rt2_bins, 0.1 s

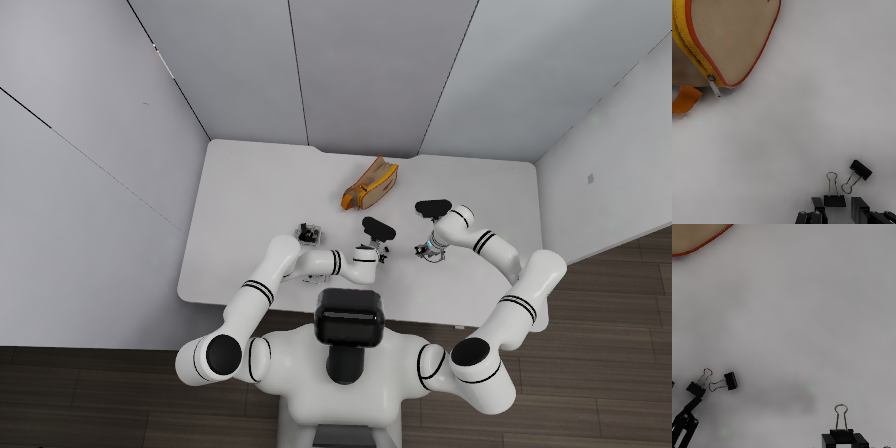R 324 -252 81, 0 0 -100, 11 -99 0, 18. L 336 -92 38, 32 -15 -93, -43 -90 0, 27. Camera 15 12 1276, 32 2 -95, 4 -100 0

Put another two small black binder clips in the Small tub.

0 128 128 128 128 128 128 255 129 127 124 128 128 128 145
